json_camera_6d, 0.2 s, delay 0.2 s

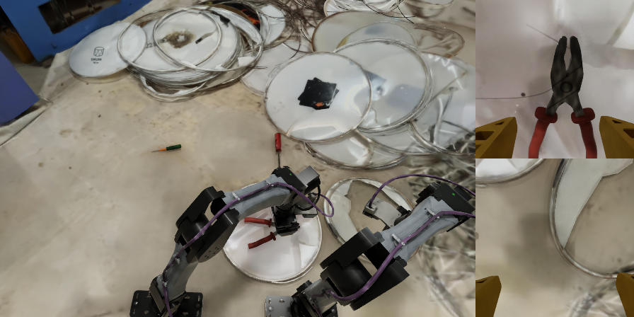R 395 211 783, -11 47 88, 68 -61 41, 93. L 141 191 921, 8 54 84, 16 83 -54, 63. Camera 945, 1 -56 -83
{"right": {"position": [0.395, 0.211, 0.783], "rotation": [-0.723, -0.643, 0.253, 0.682, -0.606, 0.410], "gripper": 0.093}, "left": {"position": [0.141, 0.191, 0.921], "rotation": [0.984, -0.176, 0.022, 0.160, 0.825, -0.542], "gripper": 0.063}}

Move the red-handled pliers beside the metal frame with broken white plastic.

{"right": {"position": [0.393, 0.213, 0.782], "rotation": [-0.722, -0.645, 0.251, 0.681, -0.599, 0.420], "gripper": 0.093}, "left": {"position": [0.141, 0.196, 0.921], "rotation": [0.987, -0.161, 0.018, 0.143, 0.813, -0.565], "gripper": 0.062}}
